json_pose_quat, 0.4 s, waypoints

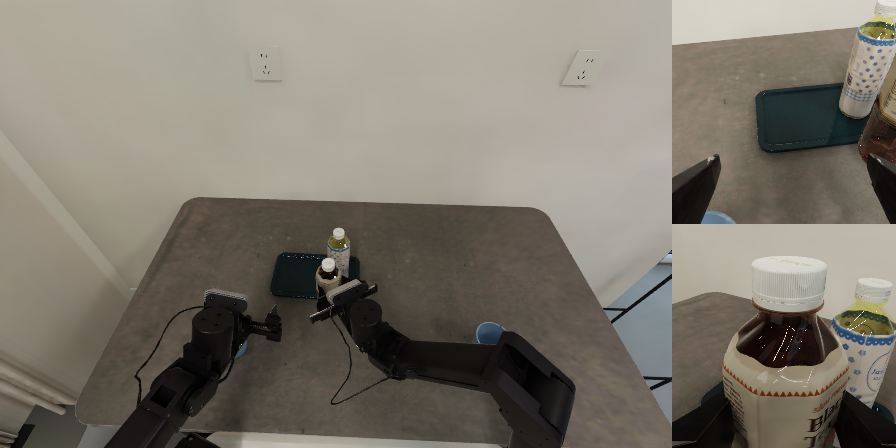R 374 69 174, 85 49 -17, 50 -87 1, 51. L 282 227 215, 87 -15 -46, -18 -98 0, 88. Camera -57 40 840, 68 2 -73, 4 -100 0
{"right": {"position": [0.374, 0.069, 0.174], "rotation": [0.164, -0.738, -0.200, -0.624], "gripper": 0.051}, "left": {"position": [0.282, 0.227, 0.215], "rotation": [0.045, 0.852, -0.076, 0.517], "gripper": 0.088}}

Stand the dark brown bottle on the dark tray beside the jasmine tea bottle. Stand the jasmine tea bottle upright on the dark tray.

{"right": {"position": [0.412, 0.103, 0.172], "rotation": [0.132, -0.748, -0.167, -0.628], "gripper": 0.011}, "left": {"position": [0.269, 0.236, 0.218], "rotation": [0.046, 0.853, -0.086, 0.512], "gripper": 0.089}}
